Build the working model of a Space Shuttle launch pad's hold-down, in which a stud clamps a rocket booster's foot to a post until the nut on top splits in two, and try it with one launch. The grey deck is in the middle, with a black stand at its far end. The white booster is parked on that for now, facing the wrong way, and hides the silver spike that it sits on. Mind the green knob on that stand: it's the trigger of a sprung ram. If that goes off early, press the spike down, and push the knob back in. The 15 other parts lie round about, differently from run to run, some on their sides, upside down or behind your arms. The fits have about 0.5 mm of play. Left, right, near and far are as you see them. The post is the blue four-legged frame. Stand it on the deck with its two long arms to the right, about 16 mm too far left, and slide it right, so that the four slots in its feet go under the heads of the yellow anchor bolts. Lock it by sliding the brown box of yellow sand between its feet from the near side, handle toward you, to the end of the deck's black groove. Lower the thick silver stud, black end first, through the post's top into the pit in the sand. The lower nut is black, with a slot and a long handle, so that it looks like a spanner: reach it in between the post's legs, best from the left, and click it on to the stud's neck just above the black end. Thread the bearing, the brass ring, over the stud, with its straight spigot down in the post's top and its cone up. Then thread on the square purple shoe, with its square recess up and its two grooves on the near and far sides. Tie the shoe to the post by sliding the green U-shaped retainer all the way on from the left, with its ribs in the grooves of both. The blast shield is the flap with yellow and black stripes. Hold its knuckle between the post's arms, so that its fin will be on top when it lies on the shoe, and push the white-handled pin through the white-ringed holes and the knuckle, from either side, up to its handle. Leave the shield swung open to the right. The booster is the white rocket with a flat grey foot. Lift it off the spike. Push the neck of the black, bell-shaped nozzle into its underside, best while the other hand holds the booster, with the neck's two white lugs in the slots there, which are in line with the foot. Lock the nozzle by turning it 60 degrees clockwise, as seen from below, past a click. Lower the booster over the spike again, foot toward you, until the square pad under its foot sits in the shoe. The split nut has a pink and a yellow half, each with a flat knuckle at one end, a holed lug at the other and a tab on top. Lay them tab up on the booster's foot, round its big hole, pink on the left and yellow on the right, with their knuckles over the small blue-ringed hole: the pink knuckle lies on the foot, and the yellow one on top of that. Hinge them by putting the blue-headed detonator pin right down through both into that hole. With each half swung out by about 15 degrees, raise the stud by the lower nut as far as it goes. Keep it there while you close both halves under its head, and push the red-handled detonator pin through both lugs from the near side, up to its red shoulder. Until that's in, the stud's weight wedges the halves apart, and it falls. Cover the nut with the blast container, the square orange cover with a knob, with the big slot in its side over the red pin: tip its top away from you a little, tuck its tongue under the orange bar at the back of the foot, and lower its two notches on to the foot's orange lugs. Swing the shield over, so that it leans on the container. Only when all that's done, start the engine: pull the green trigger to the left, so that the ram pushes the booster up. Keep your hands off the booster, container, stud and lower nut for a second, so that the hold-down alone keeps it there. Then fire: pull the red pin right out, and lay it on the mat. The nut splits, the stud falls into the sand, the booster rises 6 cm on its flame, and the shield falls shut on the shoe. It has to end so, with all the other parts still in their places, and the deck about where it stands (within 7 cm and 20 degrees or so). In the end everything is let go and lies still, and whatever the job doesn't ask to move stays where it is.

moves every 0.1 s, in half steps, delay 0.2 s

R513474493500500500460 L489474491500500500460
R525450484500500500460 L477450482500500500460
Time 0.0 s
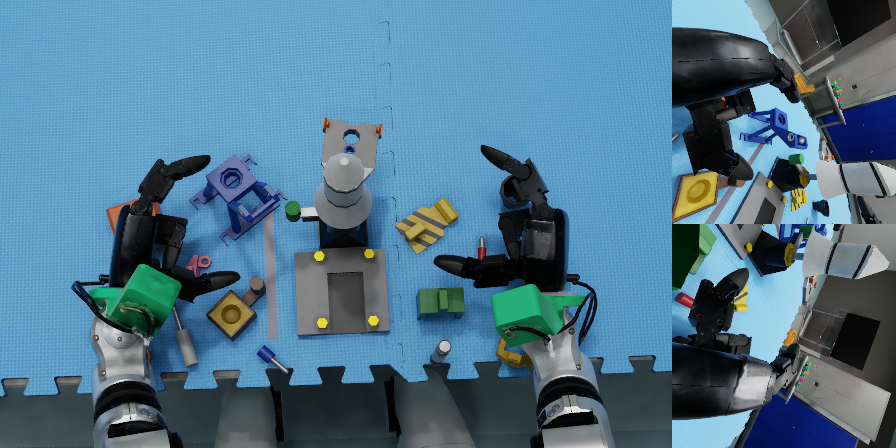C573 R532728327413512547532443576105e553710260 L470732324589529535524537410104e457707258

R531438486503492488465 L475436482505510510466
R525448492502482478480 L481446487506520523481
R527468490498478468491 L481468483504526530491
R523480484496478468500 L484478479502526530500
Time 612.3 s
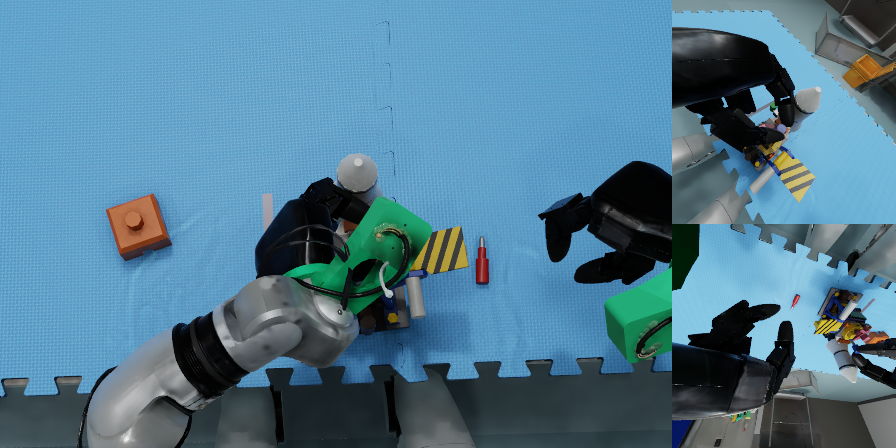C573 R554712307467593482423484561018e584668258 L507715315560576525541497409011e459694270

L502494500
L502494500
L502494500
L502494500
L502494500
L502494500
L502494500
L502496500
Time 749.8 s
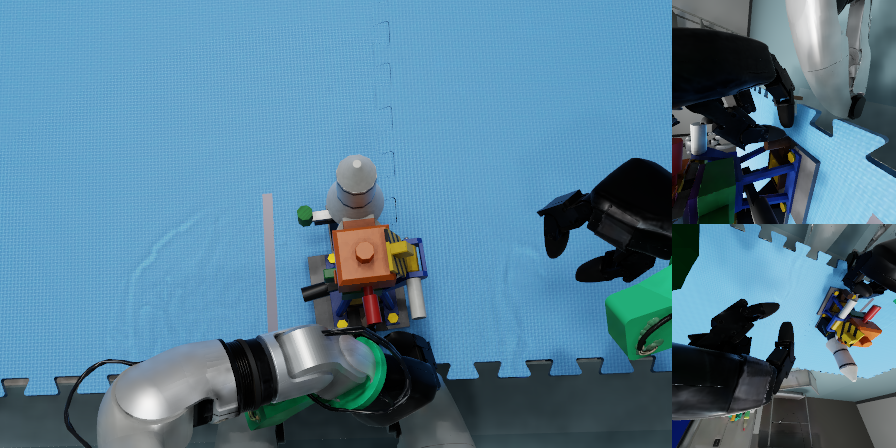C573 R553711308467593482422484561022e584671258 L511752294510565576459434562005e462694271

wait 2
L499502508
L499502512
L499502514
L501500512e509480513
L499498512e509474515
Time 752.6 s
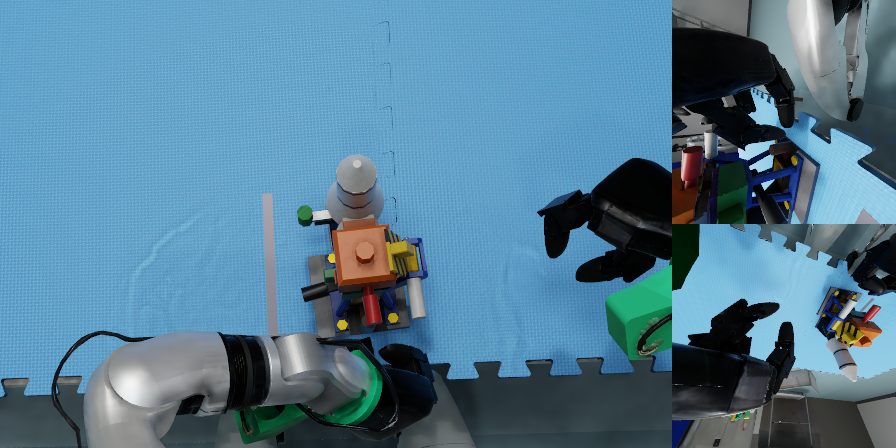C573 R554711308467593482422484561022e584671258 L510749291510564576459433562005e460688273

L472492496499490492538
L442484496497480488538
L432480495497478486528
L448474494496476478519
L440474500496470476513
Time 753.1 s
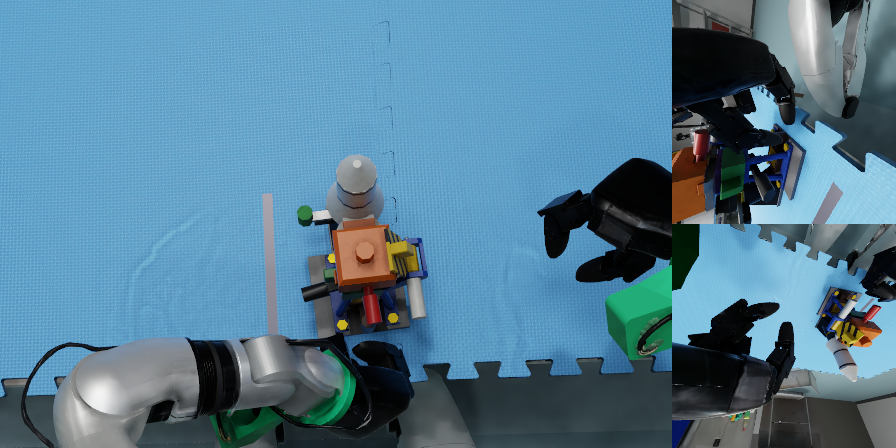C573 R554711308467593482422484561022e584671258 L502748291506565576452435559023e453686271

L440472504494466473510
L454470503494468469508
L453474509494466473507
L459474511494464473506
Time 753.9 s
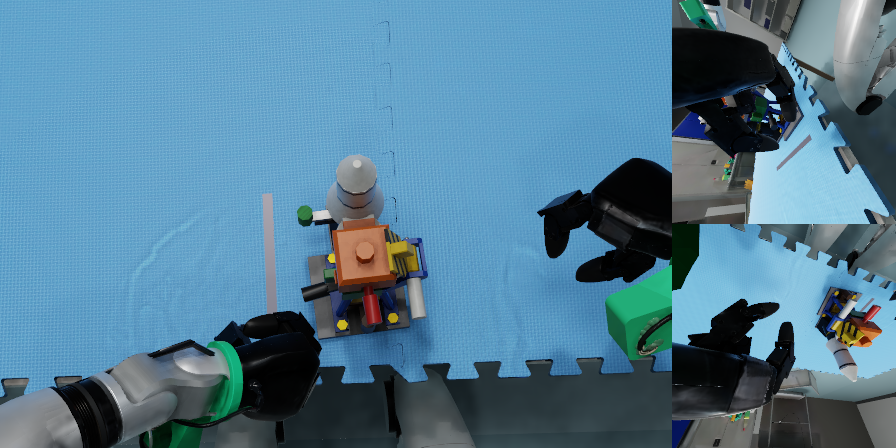C573 R554711308467593482422484561022e584671258 L481739293493570571417457535034e435680256

L468480520490462475505
L470480522490460477505
L472480522490460477505
L474480522488460477505
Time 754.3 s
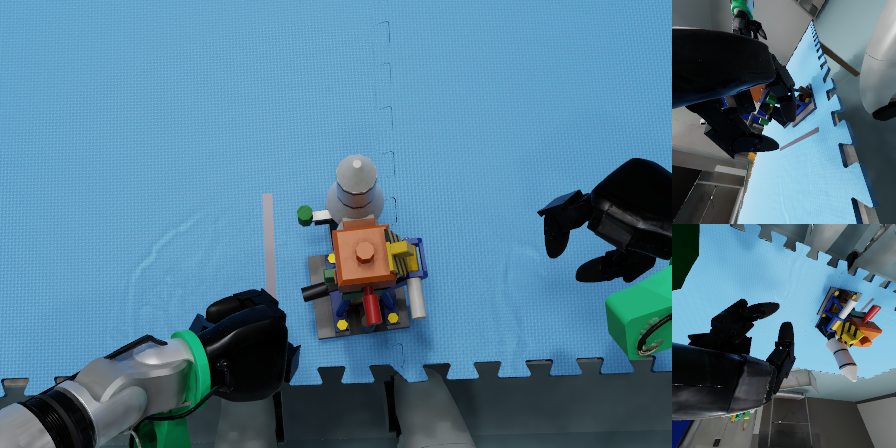C573 R554711308467593482422484561022e584671258 L475736296487576564406470517034e432678252

L476482522488460477505
L478482524488460477505
L480484525486460479505
L480484525486460479505
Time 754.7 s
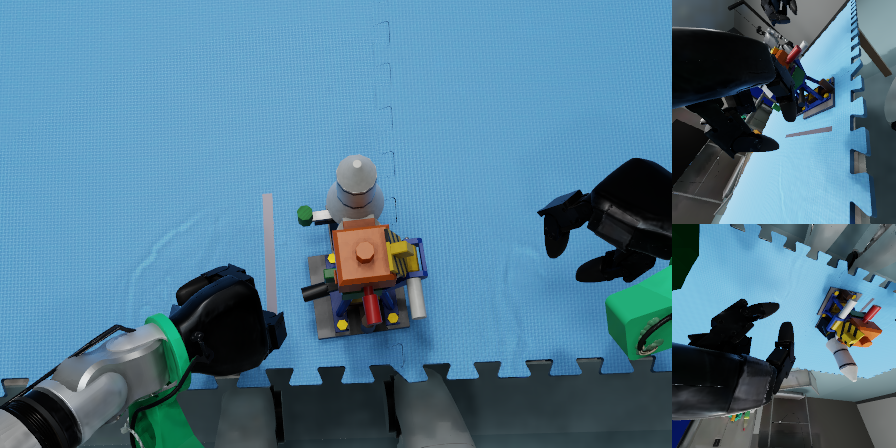C573 R554711308467593482422484561022e584671258 L471733300484582555402483496034e431677251

L486484527484460479505
L490482529484462477505
L490482529484462479505
L494482530484462479505
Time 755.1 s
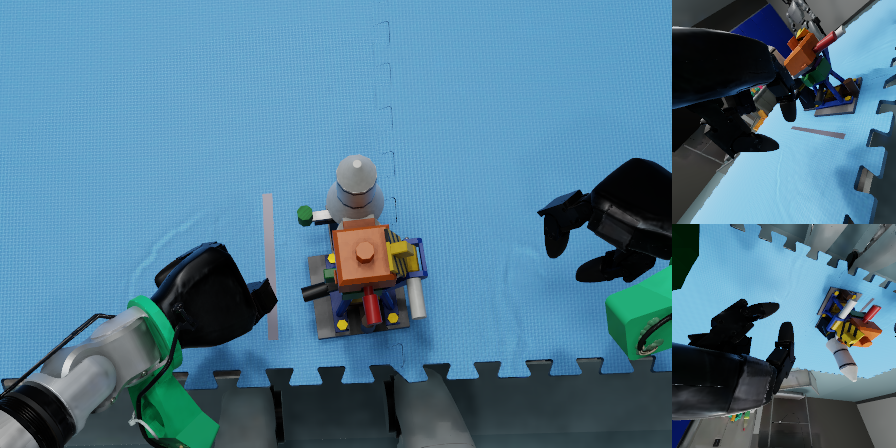C573 R554711308467593482422484561022e584671258 L469731303483589542403493475034e431677251

L500482530482464477505
L501482534482462477505
L501482536482462477505
L505482535482464477500
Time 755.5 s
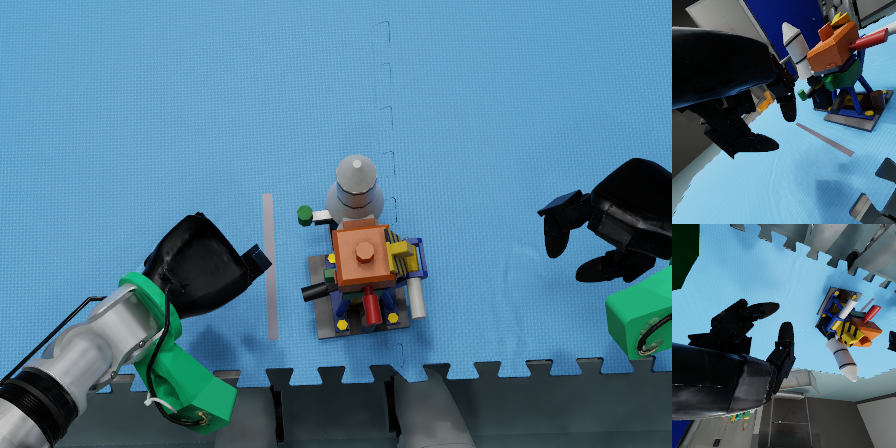C573 R554711308467593482422484561022e584671258 L469730307487595528411501455034e432677253

L505482536482464477500
L511482537482466477500
L515482539480466474500
L515480541480464474500
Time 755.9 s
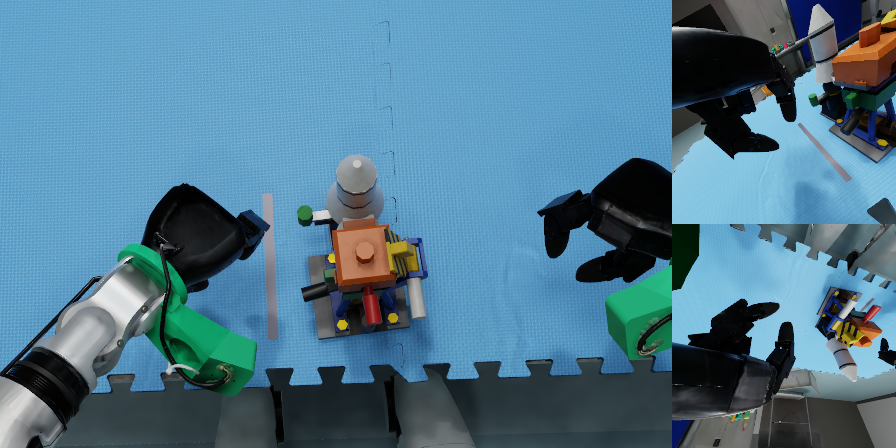C573 R554711308467593482422484561022e584671258 L470729311494599515420504440035e434679256

L519482544480466474500
L521482544480466474500
L527484546480466474500
L532484549478466474500
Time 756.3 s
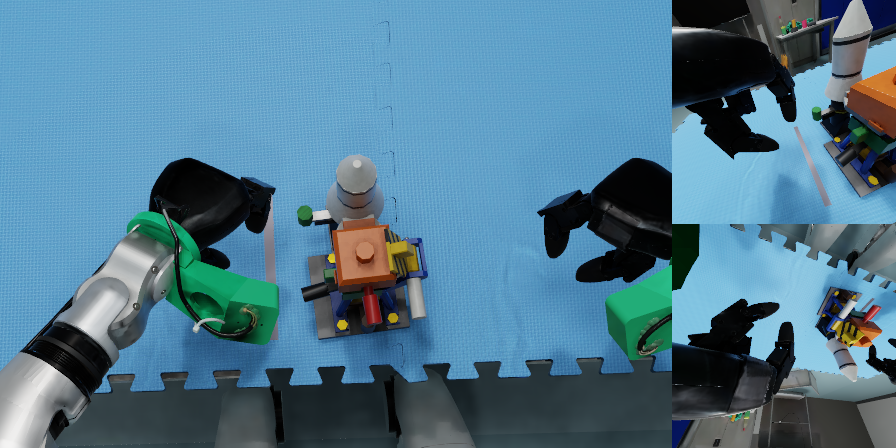C573 R554711308467593482422484561022e584671258 L475727317509600499436505423035e439682261

L535486543482474477500
L525488538487478483500
L518490531493482487500
L516490525495486492500
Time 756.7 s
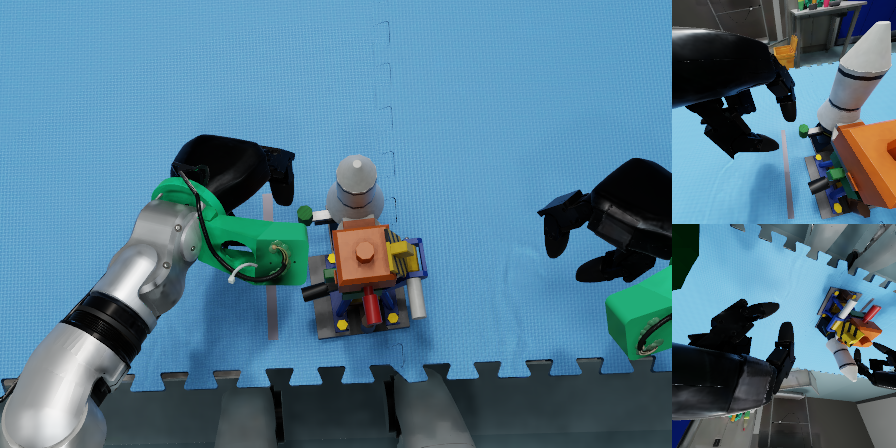C573 R554711308467593482422484561022e584671258 L483727323524596488449502414035e446684267

L511496519498490494500
L507500515500494496500
L505502512
L505504510502496498500
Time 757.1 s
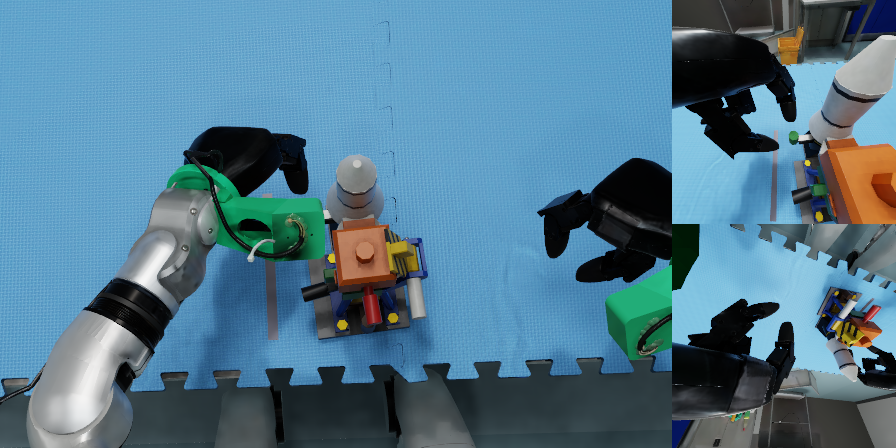C573 R554711308467593482422484561022e584671258 L486728326529595485454500411035e450685270

L505504508
L508506507502498498500
L504502506
L500500506
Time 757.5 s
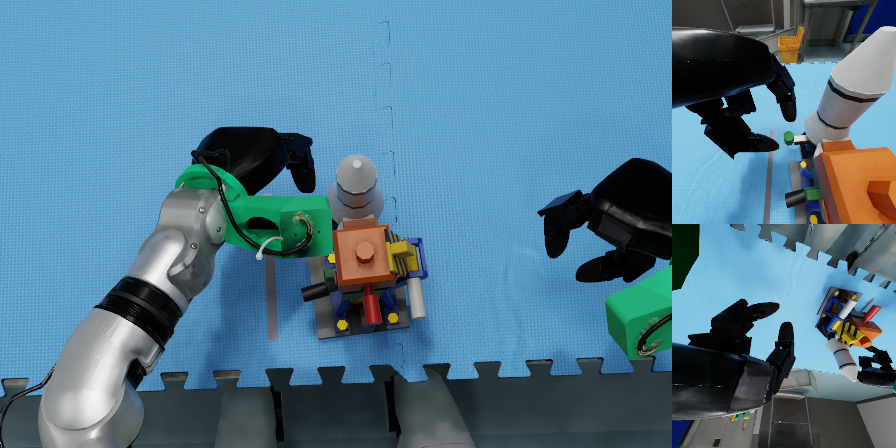C573 R554711308467593482422484561022e584671258 L489729327530594485455500410035e452686270

L498496506
L498494504
L498494504
L500494504
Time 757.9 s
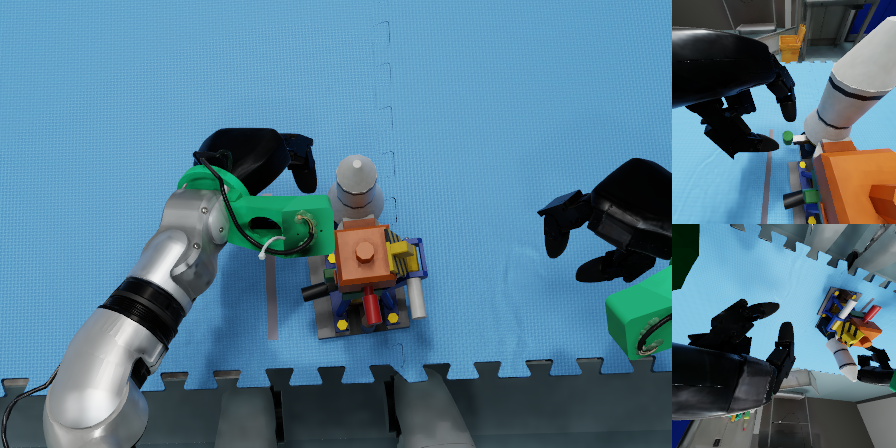C573 R554711308467593482422484561022e584671258 L489730327531594485456500410035e453687271

L498494506
L498494506
L498494506
L500494504
L500494504
L500494504
L498494504
L498494504
L502504502
L506514500
L506518500
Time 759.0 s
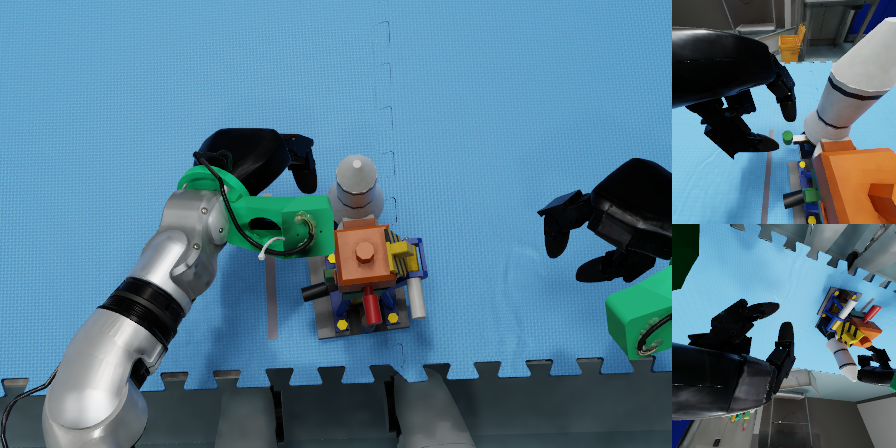C573 R554711308467593482422484561022e584671258 L489730327531594485456500410035e453687270

L506516500
L504514500
L504514500
L502514500
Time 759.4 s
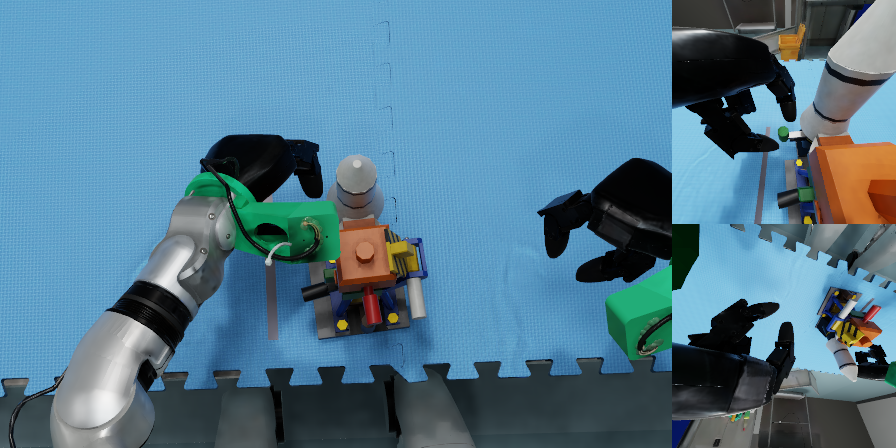C573 R554711308467593482422484561022e584671258 L490733326532594485457500410035e454689270

L502514500
L500508502
L498504502
hold
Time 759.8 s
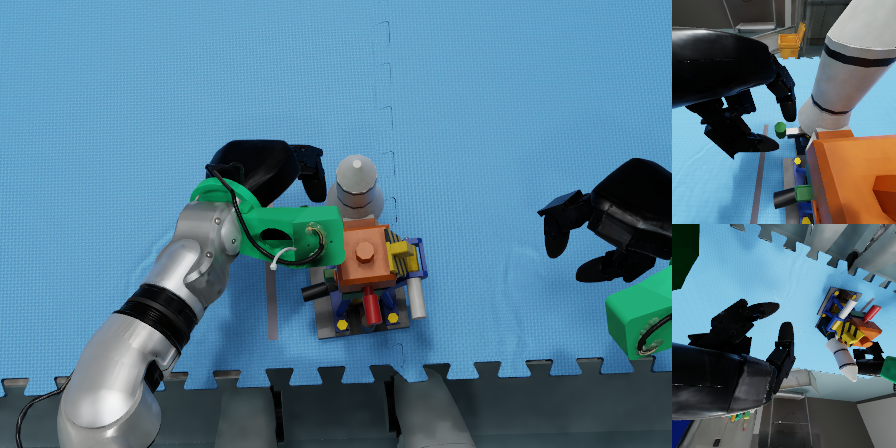C573 R554711308467593482422484561022e584671258 L491735326532594485457500410035e455690270

hold
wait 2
L498502502
hold
hold
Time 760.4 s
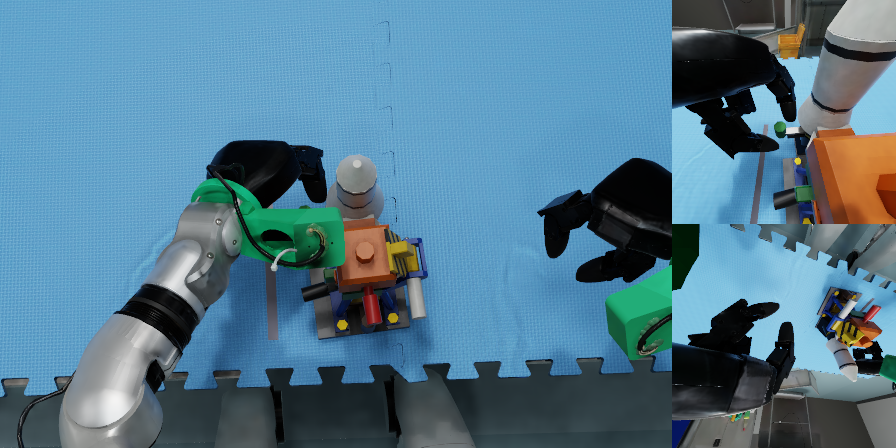C573 R554711308467593482422484561022e584671258 L491736326531594486456501410035e455690270

hold
hold
L500500500502500500463
L500500500502500500463
